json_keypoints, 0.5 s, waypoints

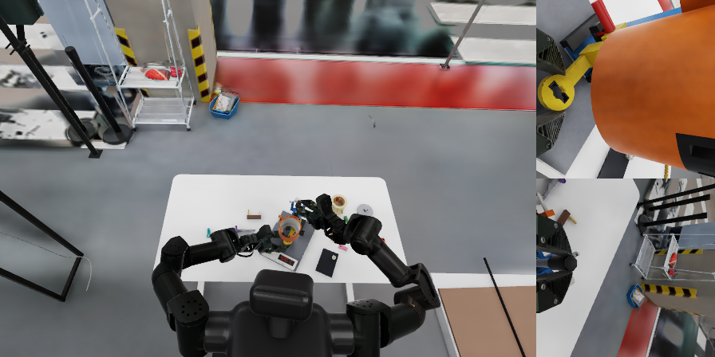R 519 -105 288, 72 47 -50, 55 -84 0, 18. L 455 -68 34, 28 -82 -50, -95 -32 0, 42. Camera -109 45 1399, 56 -1 -83, 2 -100 2
{"right": {"points": [432.2, -162.2, 348.6, 508.7, -89.3, 288.5, 529.5, -121.1, 288.4]}, "left": {"points": [421.7, 30.4, 93.6, 425.5, -78.2, 34.1, 483.8, -58.7, 34.1]}}

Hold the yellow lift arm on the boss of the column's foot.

{"right": {"points": [431.4, -161.9, 342.3, 512.5, -96.6, 281.8, 523.5, -113.4, 281.7]}, "left": {"points": [421.7, 30.5, 93.7, 419.2, -80.2, 34.2, 490.2, -56.4, 34.1]}}
